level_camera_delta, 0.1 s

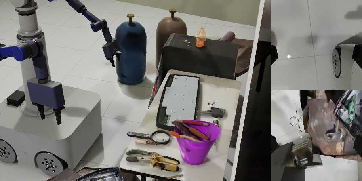R -317 900 1236, 10 98 -15, 79 -17 -59, 82. L -131 1304 2431, 28 95 -13, -38 -1 -93, 82. Base. Head 0 40. Camera 1105, 0 53 85, 100 0 0

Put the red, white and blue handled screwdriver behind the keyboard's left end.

R500500500500500500500 L500500500 B510502512
